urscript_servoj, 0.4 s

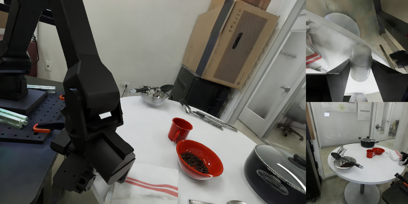R joints -47 128 77 -48 -24 69, 289 -209 26, 20 37 -90, -88 48 0, 36. Camera 273 -514 359, 31 87 -37, 93 -21 29
servoj([-0.8256, 2.2322, 1.3430, -0.8311, -0.4133, 1.2116])
rq_move(149)

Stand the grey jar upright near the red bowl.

servoj([-0.8189, 2.2004, 1.3666, -0.8797, -0.4118, 1.2179])
rq_move(168)
